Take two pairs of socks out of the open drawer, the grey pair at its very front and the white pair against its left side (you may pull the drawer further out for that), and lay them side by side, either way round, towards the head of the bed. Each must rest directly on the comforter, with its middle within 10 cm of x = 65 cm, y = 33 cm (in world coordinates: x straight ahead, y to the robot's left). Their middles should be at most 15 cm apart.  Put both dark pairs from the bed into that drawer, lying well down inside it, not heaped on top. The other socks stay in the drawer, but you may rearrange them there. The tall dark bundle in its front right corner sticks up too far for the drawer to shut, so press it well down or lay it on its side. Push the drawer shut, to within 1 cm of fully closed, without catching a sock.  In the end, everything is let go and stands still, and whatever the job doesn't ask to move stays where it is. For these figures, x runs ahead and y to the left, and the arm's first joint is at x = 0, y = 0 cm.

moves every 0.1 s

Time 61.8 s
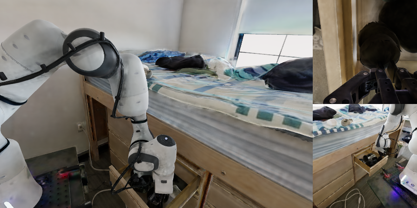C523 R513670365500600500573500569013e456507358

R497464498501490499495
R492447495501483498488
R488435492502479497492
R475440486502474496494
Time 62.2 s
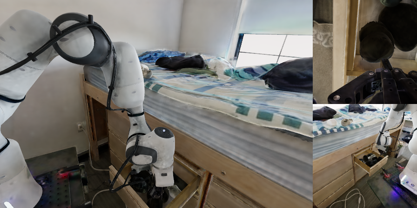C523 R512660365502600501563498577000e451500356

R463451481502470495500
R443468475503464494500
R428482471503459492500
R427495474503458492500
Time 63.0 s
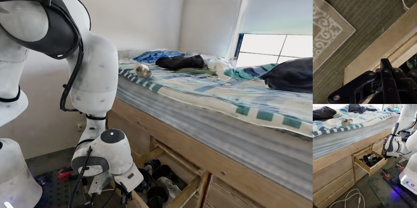C523 R479656359512599511498489599000e448493340

R493551516500470493500
R502541510500479495500
R509529504500487496500
R513516499500492497500
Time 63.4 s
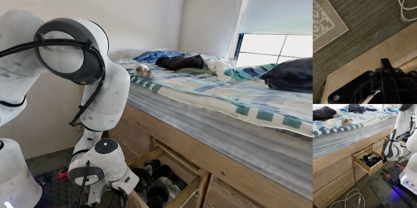C523 R475666364513598514481488597000e457504343

R514508496499494497500
R513504496499495497500
R512503496499496498500
R509503497499497498500
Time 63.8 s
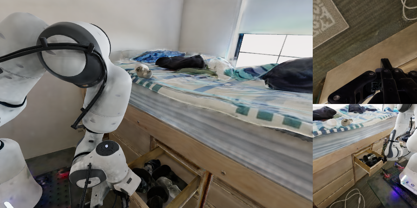C523 R478667363515598514477489597000e457505343

R505503498
R502503499
R500502501
hold
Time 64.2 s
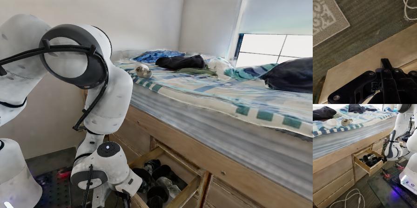C523 R479668363515598514476490596000e458506343

hold
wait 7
R505499506
R511499512501500500500
R521500522503500498500
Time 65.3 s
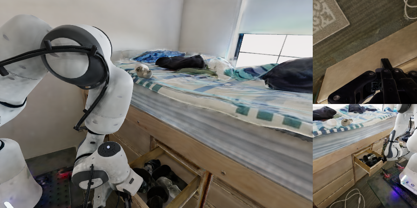C523 R480668364516598514475490596000e458507344

R528501531504501498500
R533503538506501497500
R539504546507502496500
R545504551508502495500
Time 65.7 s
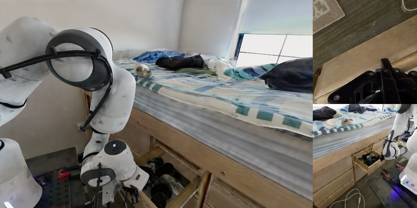C523 R488668370520596518474488596000e459508345

R547504554509502494500
R547504554509502494500
R547504554509502494500
R546505555509502494500
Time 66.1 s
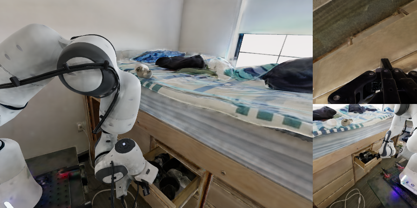C523 R500668382526594524473484595000e461513347

R545506556509502493500
R544507557509502493500
R543508558510502493500
R543509557510502493500
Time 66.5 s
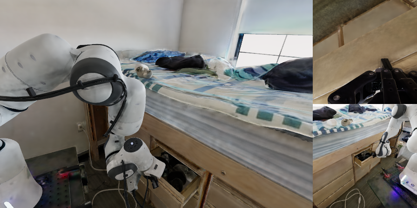C523 R511670394532590529471480593000e463520350

R543511556510503493500
R541518554510502494500
R538525552509502494500
R534532550509502495500
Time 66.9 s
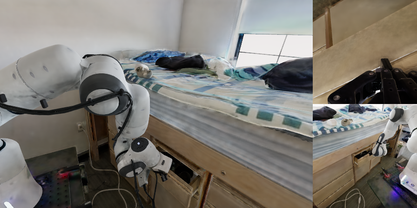C523 R524670407540585536469476592000e465527352

R531539547508502496500
R500500500500500500500
R500500500
R496492494
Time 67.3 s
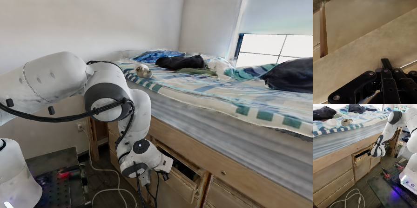C523 R525673409541584537469475592000e466531354

R498491494
R497492495
R496493496
R496493496
R496493496
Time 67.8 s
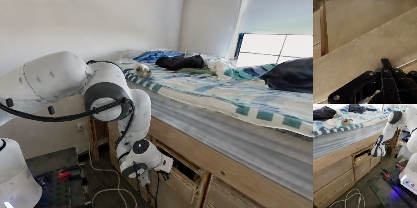C523 R526672409541583537469475592000e466531354

R496503498500500502500
R497513500501501504500
R501518505502502503500
R506521510503502502500
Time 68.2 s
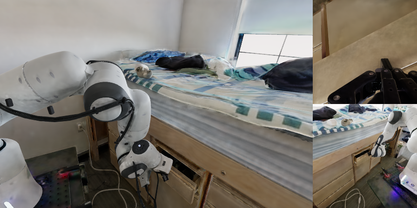C523 R525673408541584536469475592000e466532354

R512520517504501501500
R516518522505501499500
R518517525505501499500
R520516526505501498500
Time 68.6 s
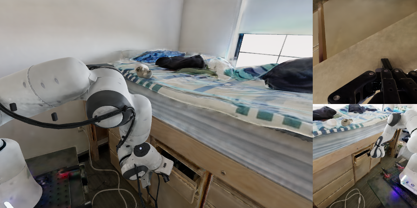C523 R527677411541583538469474591000e467536354

R522514529506501498500
R523513531506501497500
R522512530506501497500
R521512528505501497500
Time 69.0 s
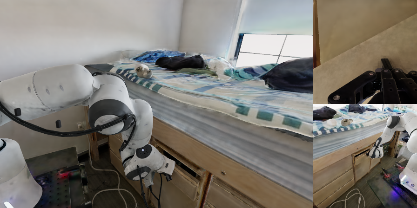C523 R531679415543581540469472591000e467542355

R520512527505501498500
R519511526505501498500
R516509522504501498500
R513508518504501499500
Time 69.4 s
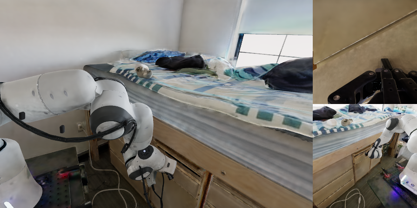C523 R534680419545579542468471590000e467546356

R510507514503500500500e501517497
R508506512
R507505510
R507505509
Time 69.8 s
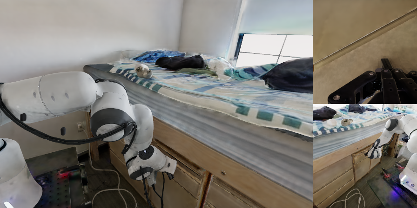C523 R535681421545578542468470590000e467547356

R506504508
R505503505
R503502503
R501502501
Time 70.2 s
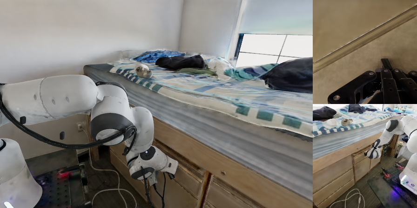C523 R536682422545578544468468589000e468550355

hold
hold
hold
hold
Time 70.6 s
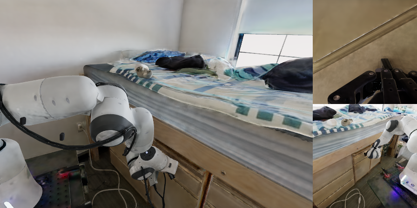C523 R537682423545578544468468589000e468550355

hold
R501497501
R503495502
R503495502
R502495502
R502495501
R501495501
R501495501
R501495501
R501495501
R501495501
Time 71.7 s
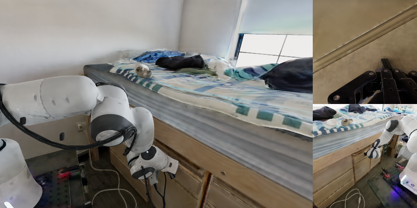C523 R537682423545578544468468589000e468550355

R501496500
R500497500
hold
R498500499
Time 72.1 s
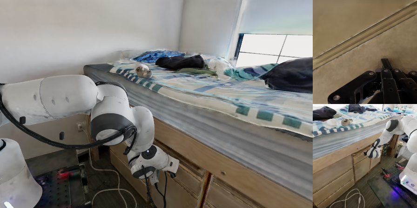C523 R538681423545577544468468589000e468549355

R498501499
R497501499
R497501499
R497501499
R497501499
R498501499
R498501498
R498502498
R499502498
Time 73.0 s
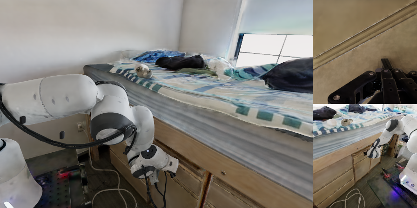C523 R537680424545578544468468589000e468549355

R499502498
R500501498
R500501498
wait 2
R489500487498501502500
R478499476495500504500
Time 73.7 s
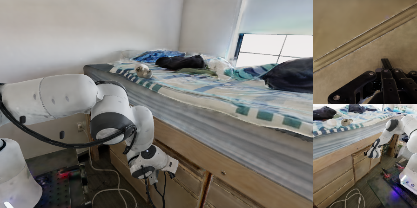C523 R536681422544579543469469590000e467548355

R464495462492500507517
R454489453490500509517
R445480445488500511540
R439474441486499513540
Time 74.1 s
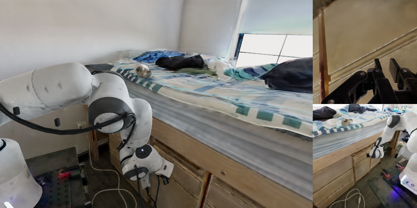C523 R524681409538586535472474593025e467538354

R443473448487499513540
R449474457488498512540
R465480474492498508540
R478487488496498505540
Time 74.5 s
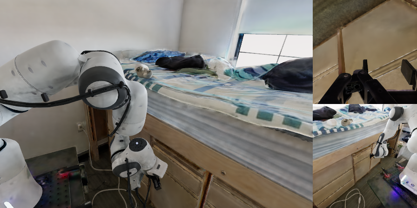C523 R512675397529592526474481595061e464523354

R488493497498499503531
R494499502499499502522
R497501503500499501513
R499501505
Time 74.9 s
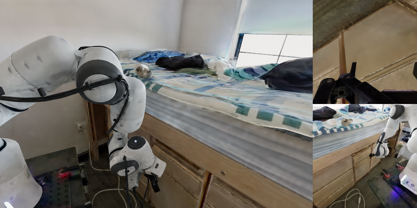C523 R509674396527593525474482595088e463520354

R500501505
R501500504
R502500503
R502500503
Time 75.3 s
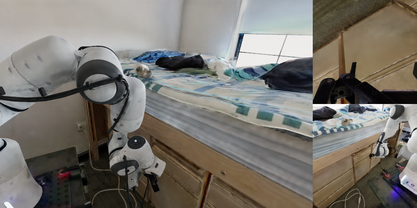C523 R509674396527593525474482595088e463520354

R503500502
R502500502
R502500502
R501500502
hold
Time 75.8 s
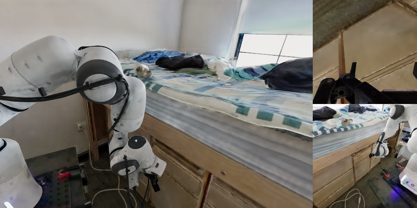C523 R509673396527593525474482595088e463520354

hold
hold
hold
hold
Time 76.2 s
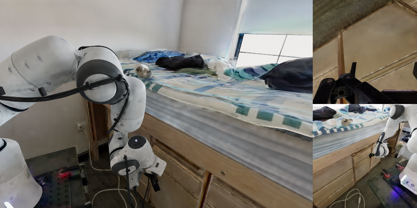C523 R509673397527593526473482595088e463520354

hold
hold
hold
hold
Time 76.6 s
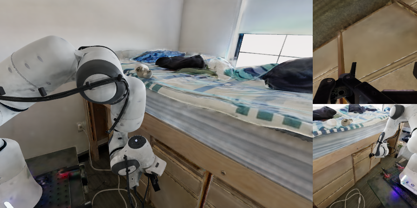C523 R509673397527593526473482595088e463520354

hold
hold
hold
hold
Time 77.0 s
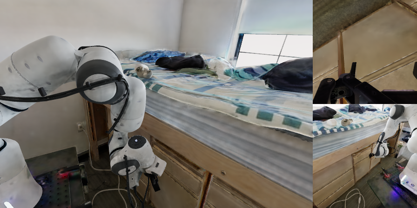C523 R509673397527593526473482595088e463520354

hold
hold
hold
hold
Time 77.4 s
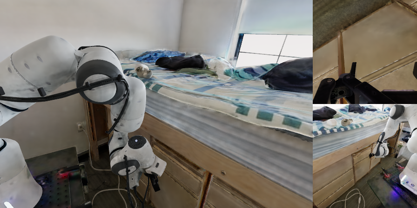C523 R509673397527593526474481595088e463520354

done
